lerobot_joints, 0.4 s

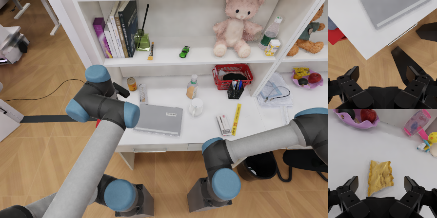R joints -269 -31 72 -175 -45 -64, 317 -1076 77, 71 -49 -51, -30 -86 41, 84. L joints -203 -117 117 -88 -89 18, 321 237 301, -3 3 -100, -66 -75 0, 85. Camera -105 31 993, 55 -3 -84, -9 -100 -2
{"right_j1.pos": -269.3, "right_j2.pos": -30.6, "right_j3.pos": 71.8, "right_j4.pos": -174.9, "right_j5.pos": -45.4, "right_j6.pos": -64.4, "right_grip.pos": 99, "left_j1.pos": -203.1, "left_j2.pos": -117.0, "left_j3.pos": 117.1, "left_j4.pos": -88.2, "left_j5.pos": -89.3, "left_j6.pos": 18.5, "left_grip.pos": 100}

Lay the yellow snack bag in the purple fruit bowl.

{"right_j1.pos": -268.7, "right_j2.pos": -29.1, "right_j3.pos": 69.9, "right_j4.pos": -175.0, "right_j5.pos": -45.8, "right_j6.pos": -63.8, "right_grip.pos": 99, "left_j1.pos": -203.1, "left_j2.pos": -117.0, "left_j3.pos": 117.1, "left_j4.pos": -88.2, "left_j5.pos": -89.3, "left_j6.pos": 18.5, "left_grip.pos": 100}
